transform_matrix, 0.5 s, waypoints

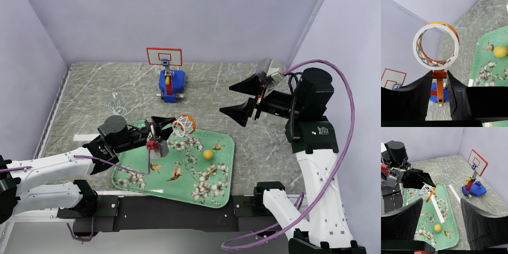R 193 -150 394, 41 91 -6, 91 -40 9, 72. L 215 6 232, 34 -94 -5, -56 -16 -81, 26. Camera -197 -38 878, 53 -2 -85, -1 -100 1
right matrix: -0.060 0.912 0.405 0.193 0.092 -0.399 0.912 -0.150 0.994 0.093 -0.060 0.394; gripper: 0.072
left matrix: -0.752 -0.563 0.342 0.215 -0.307 -0.160 -0.938 0.006 0.583 -0.811 -0.052 0.232; gripper: 0.026

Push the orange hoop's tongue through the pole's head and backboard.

right matrix: -0.029 0.778 0.628 0.163 -0.019 -0.628 0.778 -0.165 0.999 0.011 0.032 0.304
left matrix: -0.860 -0.381 0.340 0.218 -0.254 -0.257 -0.932 0.019 0.442 -0.888 0.124 0.264; gripper: 0.011
